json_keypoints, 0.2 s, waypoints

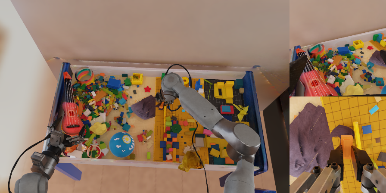R 619 -41 59, 9 6 -99, -20 -98 -8, 15. L 423 332 300, 92 -25 -30, -27 -96 0, 100. Camera 68 43 1283, 44 1 -90, 5 -100 2
{"right": {"points": [608.1, -48.7, 178.4, 622.3, -23.7, 60.6, 615.4, -58.3, 57.7]}, "left": {"points": [312.5, 362.3, 335.5, 406.9, 273.7, 299.9, 439.1, 389.7, 300.2]}}

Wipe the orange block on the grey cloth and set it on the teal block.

{"right": {"points": [611.3, -14.6, 175.2, 625.8, -1.2, 56.4, 622.6, -20.9, 55.5]}}
